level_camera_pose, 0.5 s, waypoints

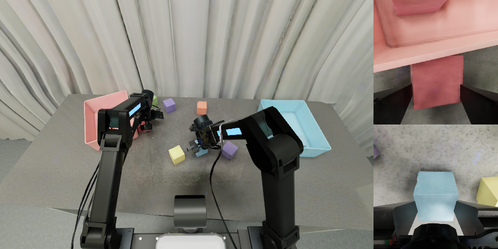R 54 699 395, -16 94 31, -91 -1 -42, 53. L -256 713 557, -23 95 23, -21 -27 94, 60. Camera 759, -2 80 60, 100 2 0
R513675349484594531409499458053 L436678389477595523479473594060

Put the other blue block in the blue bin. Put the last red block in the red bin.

R542653358488593535405500468012 L437646393476588541476453585020
